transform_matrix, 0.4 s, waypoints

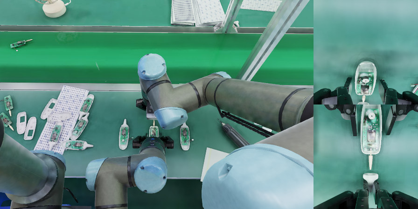R 422 16 21, 6 0 -100, -1 100 0, 12. L 317 16 16, 57 0 -82, 0 100 0, 49. Camera 73 2 770, 45 0 -89, 1 -100 0
right matrix: -0.998 -0.010 0.056 0.422 -0.010 1.000 0.003 0.016 -0.056 0.002 -0.998 0.021; gripper: 0.012
left matrix: -0.819 -0.003 0.574 0.317 -0.003 1.000 0.000 0.016 -0.574 -0.002 -0.819 0.016; gripper: 0.049

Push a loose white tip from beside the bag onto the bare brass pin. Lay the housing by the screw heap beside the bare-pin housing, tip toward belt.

right matrix: -0.998 -0.012 0.056 0.422 -0.012 1.000 0.003 0.016 -0.056 0.003 -0.998 0.021; gripper: 0.000
left matrix: -0.819 -0.003 0.573 0.317 -0.002 1.000 0.002 0.015 -0.573 0.001 -0.819 0.017; gripper: 0.000
